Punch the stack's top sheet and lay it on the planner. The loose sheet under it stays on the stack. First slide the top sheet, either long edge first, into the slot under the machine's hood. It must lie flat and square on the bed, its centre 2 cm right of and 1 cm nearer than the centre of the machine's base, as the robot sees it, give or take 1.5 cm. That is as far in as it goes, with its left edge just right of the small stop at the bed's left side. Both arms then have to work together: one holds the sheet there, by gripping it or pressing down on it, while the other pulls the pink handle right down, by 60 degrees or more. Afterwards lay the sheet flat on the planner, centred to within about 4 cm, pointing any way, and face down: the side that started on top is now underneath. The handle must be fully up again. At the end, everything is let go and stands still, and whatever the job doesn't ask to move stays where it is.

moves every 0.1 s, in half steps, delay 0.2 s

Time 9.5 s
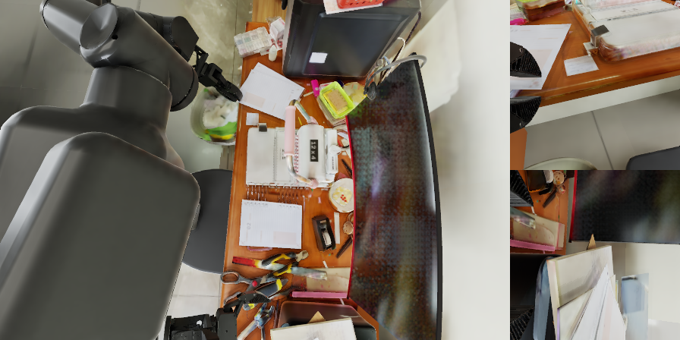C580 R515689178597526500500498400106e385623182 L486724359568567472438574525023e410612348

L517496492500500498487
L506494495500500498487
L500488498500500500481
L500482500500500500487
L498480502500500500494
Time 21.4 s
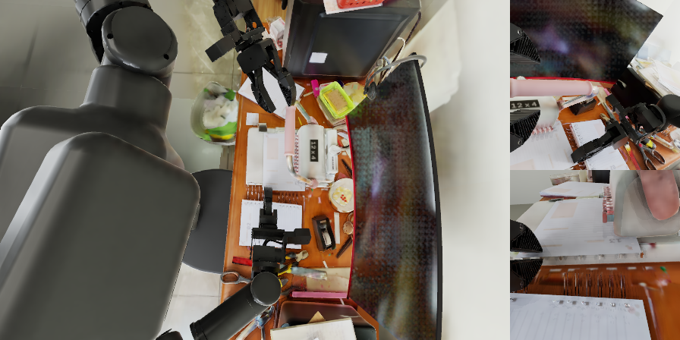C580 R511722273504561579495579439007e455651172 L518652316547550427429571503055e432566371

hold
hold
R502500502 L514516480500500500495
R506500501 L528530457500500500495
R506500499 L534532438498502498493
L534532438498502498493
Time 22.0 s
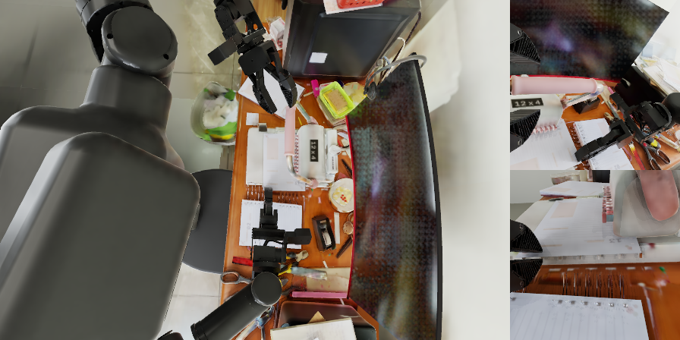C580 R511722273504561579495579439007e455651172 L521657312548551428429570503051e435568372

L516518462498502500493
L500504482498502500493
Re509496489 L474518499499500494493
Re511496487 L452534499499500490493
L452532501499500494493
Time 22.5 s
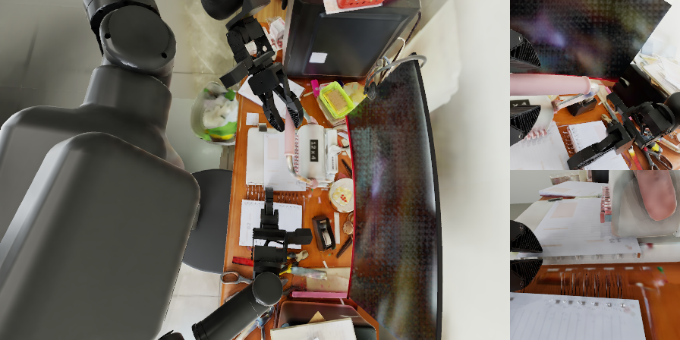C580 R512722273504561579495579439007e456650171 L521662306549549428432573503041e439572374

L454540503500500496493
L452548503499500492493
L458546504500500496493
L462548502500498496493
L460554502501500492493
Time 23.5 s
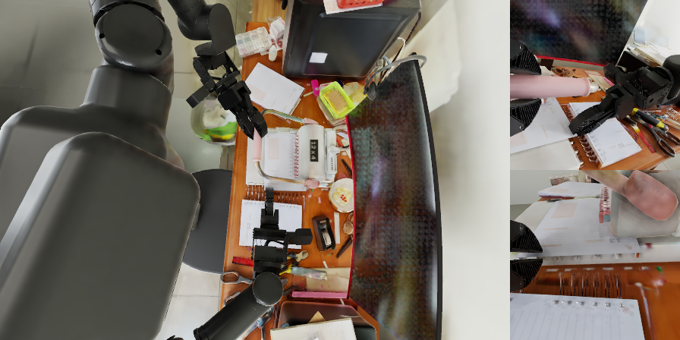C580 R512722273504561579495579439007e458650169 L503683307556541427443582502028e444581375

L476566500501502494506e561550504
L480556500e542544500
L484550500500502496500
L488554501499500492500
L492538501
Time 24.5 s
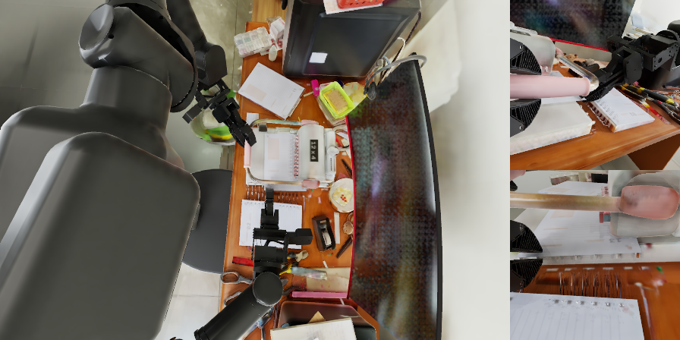C580 R512722273504561579495579439007e458649168 L496706307559535427451587502029e446602372

L500516500
L500516500
L500516500500500498500
L500516500
L500516500
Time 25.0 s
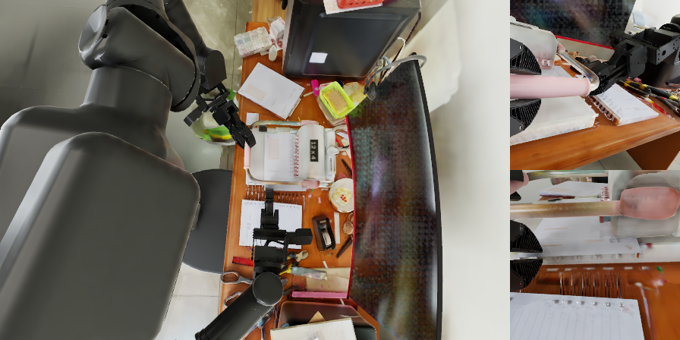C580 R511722273504561579495579439007e459649168 L496710307560534427453588502028e444607369

L500512500500502498500
L500508500
hold
hold
hold
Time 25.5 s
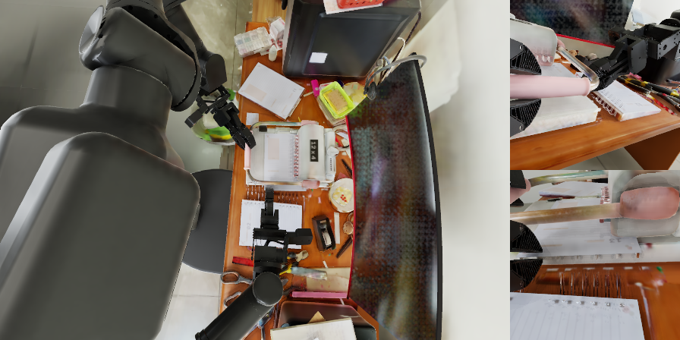C580 R511722273504561579495579439007e459649167 L496712307560533427454589502028e444607369

hold
L502460500499500506500
L504418500499500512500
L510398499501502512500
L509416493499500510500
L503444490499502508500
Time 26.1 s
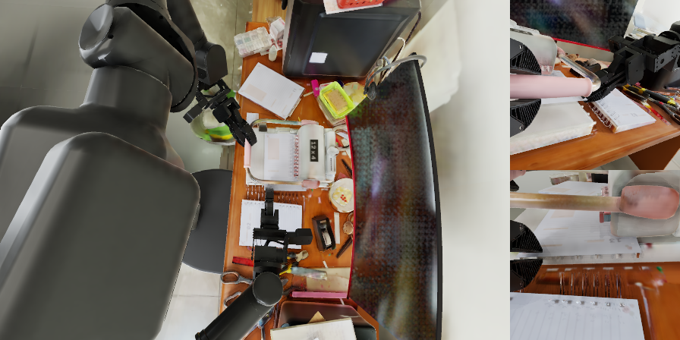C580 R511722273504561579495579439007e459649167 L498699308559537428448585502029e447597373

L511432491499502512500e407444498
L527408493499502514500e374436491
L546398495497500510500
L558406496499500508500
L566414495501500510500
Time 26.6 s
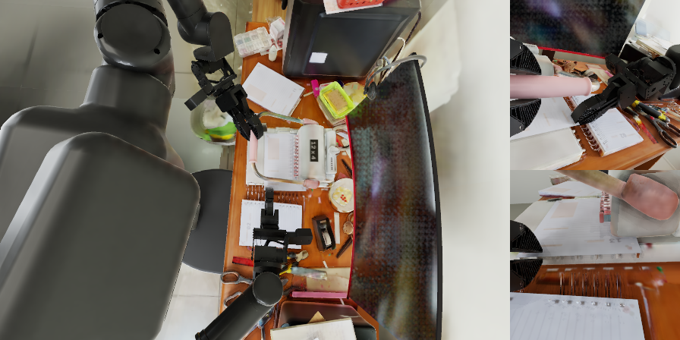C580 R511722273504561579495579439007e459649167 L505679307553545428437578503028e443578375

L572416495501500510500
L580424494499502508500
L582432494499502508500
R488500501500504500500 L552458495500502504514
R478500500500506500500 L519482494500502500507
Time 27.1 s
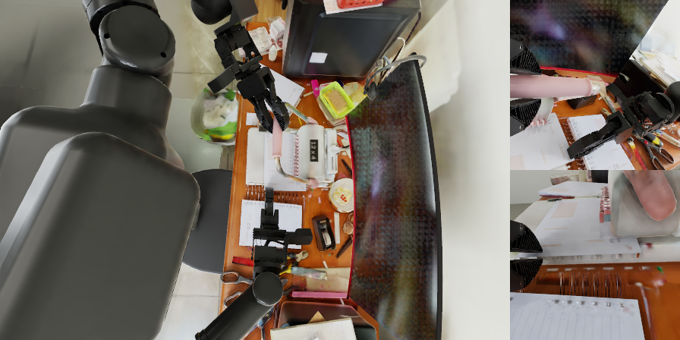C580 R511722273505561579495579439007e457649167 L523662307548550428429571502029e439572374

R468500501500506502500e468500483 L502498496500502500520
R468500499500508500500 L506496495500502500515
R466500500500506500500 L492482517500500500511
R464500502500506502500 L476466541
R468500501500506502500 L468466558
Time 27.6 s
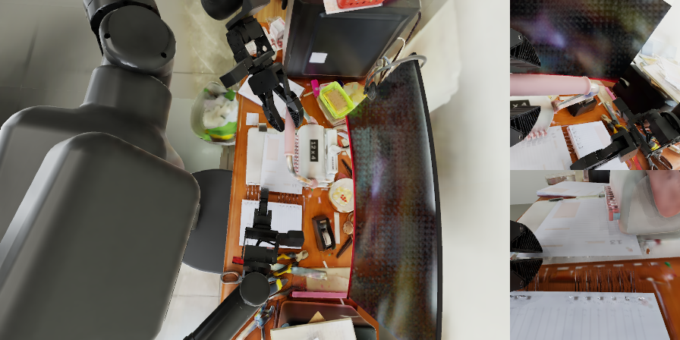C580 R506722273509561579492579439006e452649164 L523659307547550427429571503048e438571373

R468500501502506500500 L470468557e456484482
R480500500 L464480562e464492484
R490500501 L465486570
L460502579
L458510583
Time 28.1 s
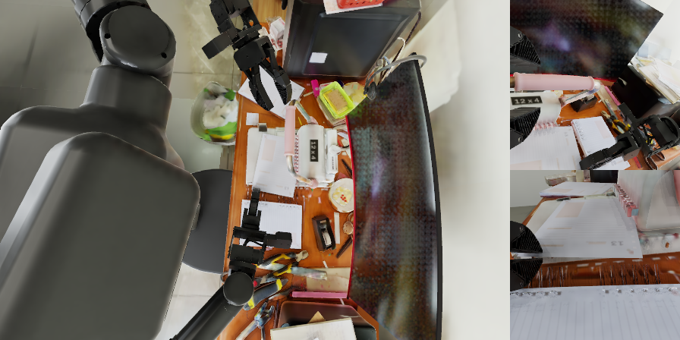C580 R501722273512561579489579440006e445649163 L512653324547550427429571503049e429567370

L477510551
L496504517
hold
hold
hold
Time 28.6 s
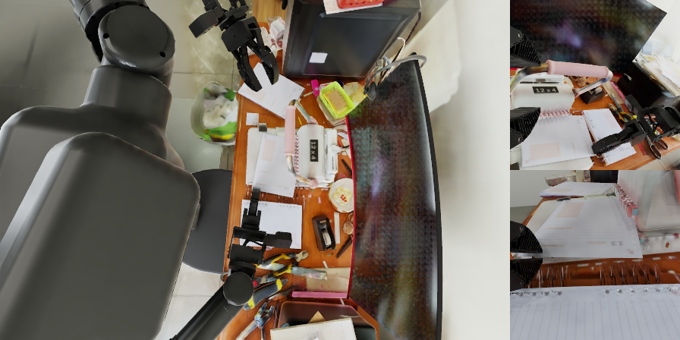C580 R501722273512561579489579440006e444649163 L508654333548551428429570503049e428568369

hold
R492488503500500500490
R484478506
R476474504
R474474503
R460478502
R450482501
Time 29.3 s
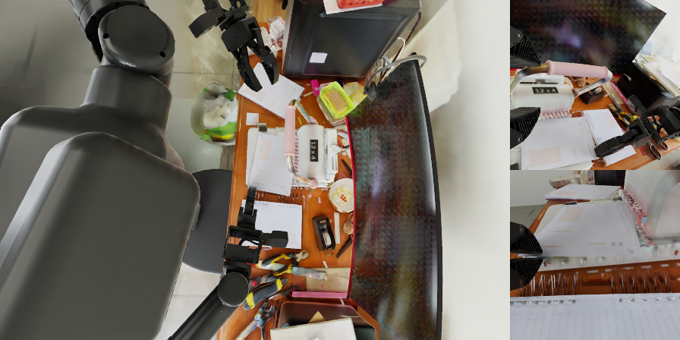C580 R496718274512561578490579440004e441648161 L508654332548550428429571503049e428568369

R445482498504500498497
R447478497505500493497
R459462488516498478497
R466448483525496465497
R479446470521494454497
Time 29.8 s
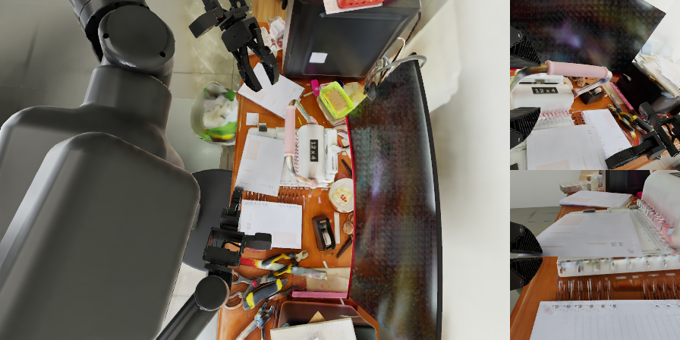C580 R484710272519552583501585447004e430643154 L508654332547550428429571503049e428568369

R485440469521494446498
R495452466506496439498
R496468464491500437498
R498470466481502436498e455472489
R500478464475504434498
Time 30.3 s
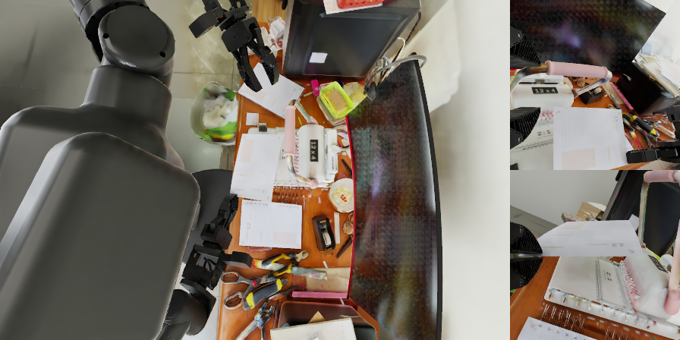C580 R483699263538533586549572451003e421634145 L508654332547550428429571503049e428568369

R504480459471504433498
R503486455467504435498
R499488454464506439498
R497490450462506442498
R494490446456506446498
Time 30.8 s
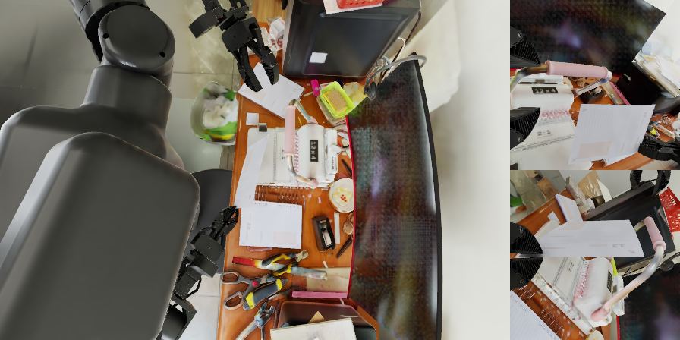C580 R485694253561527575575513435003e414628142 L508654332547550428429571503049e428568369

R494492440450506449498
R490488439447508453498
R487490437443512458498e463458490
R481490436442514462498e452460501
R479492432438516464498
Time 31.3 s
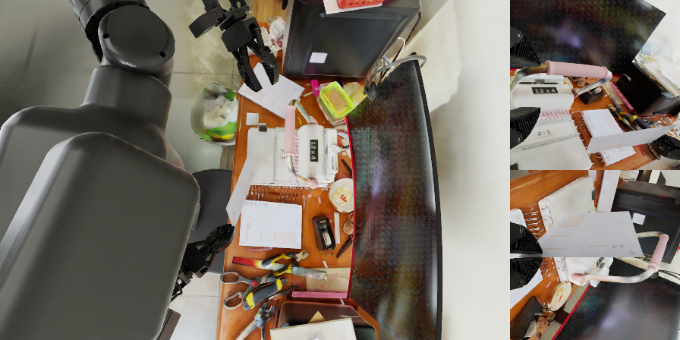C580 R483692236578528555561447441003e407621140 L508654332547550428429571503049e428568369

R479492432436516462498
R479492436440518464498
R497506450443514474498
R514518462444510486498
R553528485450506499498
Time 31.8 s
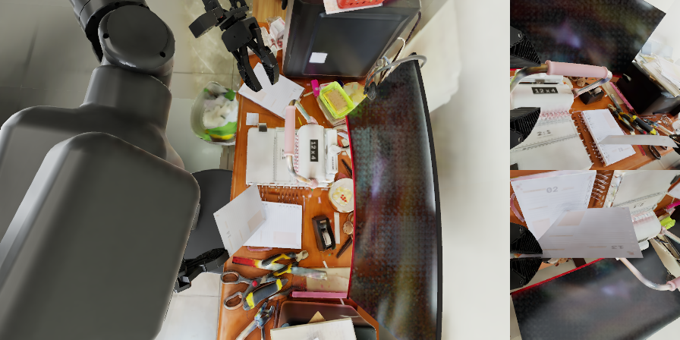C580 R480690221592525531533409474003e398617145 L508654332547550428429571503049e428568369

R573542505457504510498
R573540511469504515498
R555542510478502518498
R531542509488500519498
R517544506494500521499
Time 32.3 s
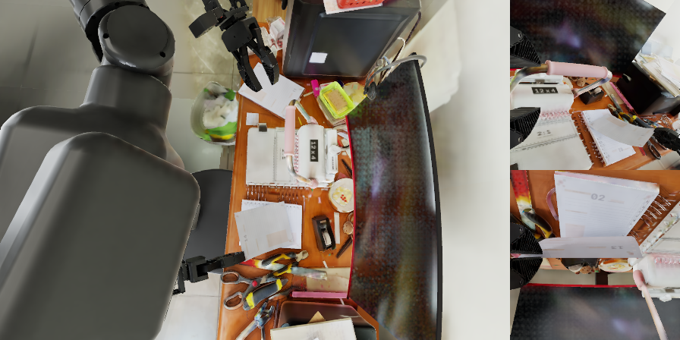C580 R494702221588544516544410508003e397626155 L508654332547550428429571503049e428568369

R511546505496500522498
R511544507496500522499
R511544507496500522499
R511544507496500522499
R509524505497500512499e503512514
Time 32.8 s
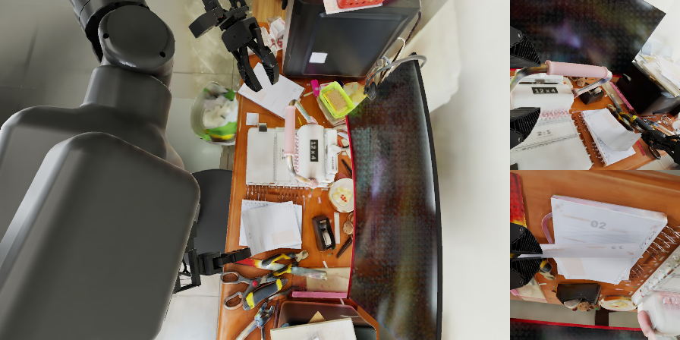C580 R496714222576563514562422511002e401631159 L508654332547550428429571503049e428568369

R506504503e497502508
hold
hold
hold
hold
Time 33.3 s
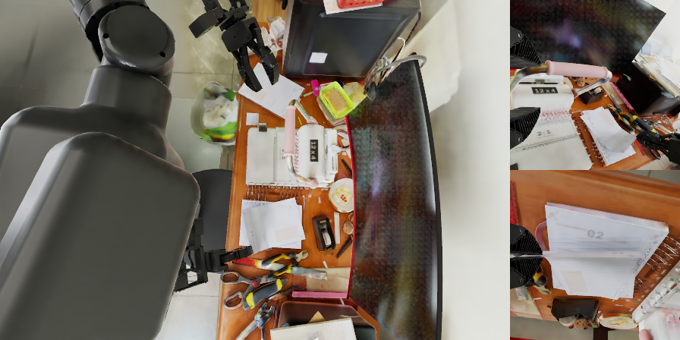C580 R497716222574566513564424512001e402633160 L508654332547550428429571503049e428568369

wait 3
R500502500502500500514
R500502500502500500508
R502500498500500500509
R502500500500500500505
R490488497
R477478494
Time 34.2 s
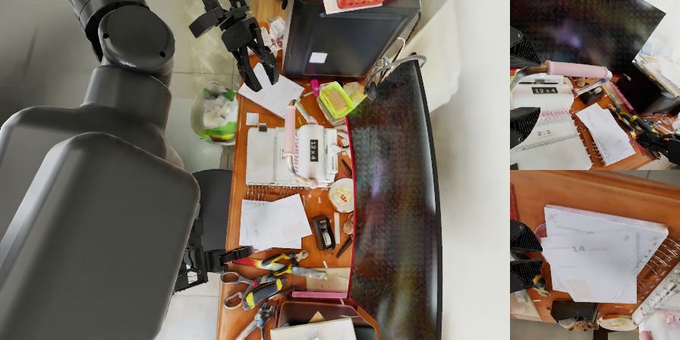C580 R496717222574566514565425511011e401632160 L508654332547550428429571503049e428568369

R469470493
R467466493
R470454483500500500508
R471442473500500500508
R474430460502500502516
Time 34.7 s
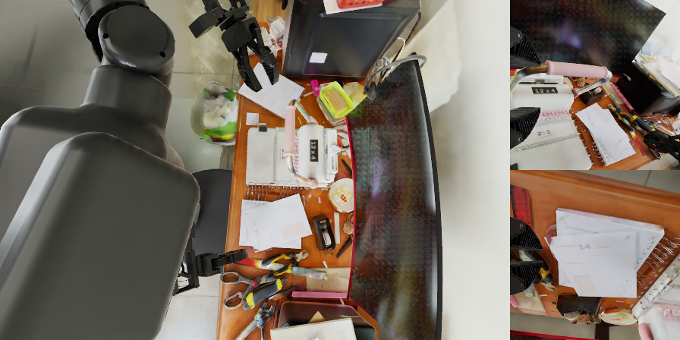C580 R490709219575565513564424512014e398626155 L508654332547550428429571503049e428568369

R475422454502500502513
R489450471500500500508
R495486494
hold
hold
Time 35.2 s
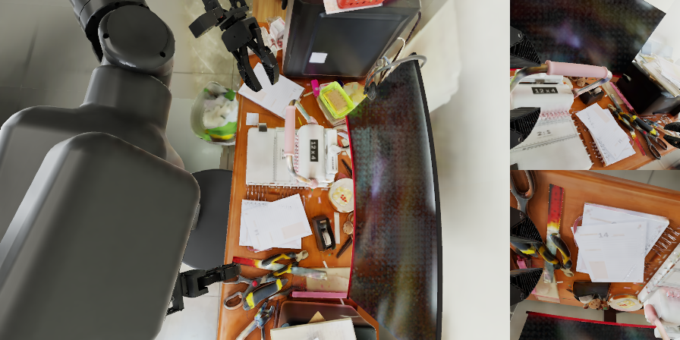C580 R486696212574565513564424512029e397616145 L508654332547550428429571503049e428568369

hold
hold
hold
hold
hold
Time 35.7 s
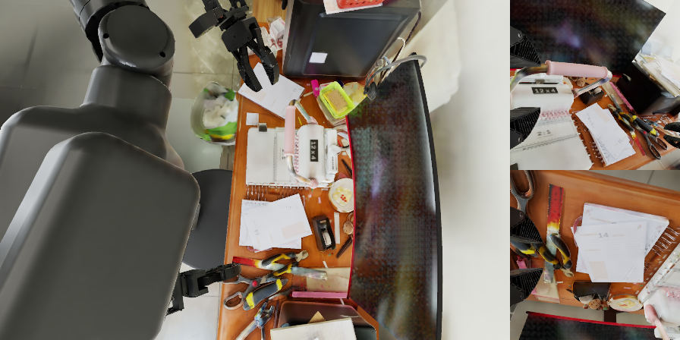C580 R486696212574565513564424512029e397616145 L508654332547550428429571503049e428568369

hold
hold
hold
hold
hold
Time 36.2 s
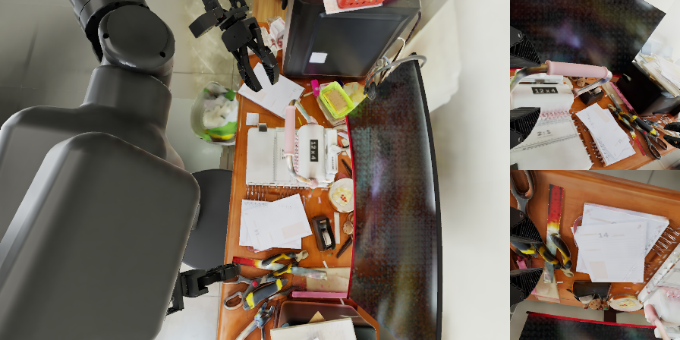C580 R486696212574565513564424512029e397616145 L508654332547550428429571503049e428568369

hold
hold
hold
hold
hold
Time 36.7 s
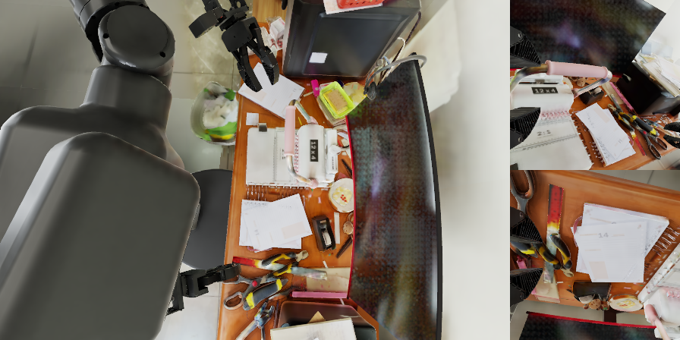C580 R486696212574565513564424512029e397616145 L508654332547550428429571503049e428568369

done
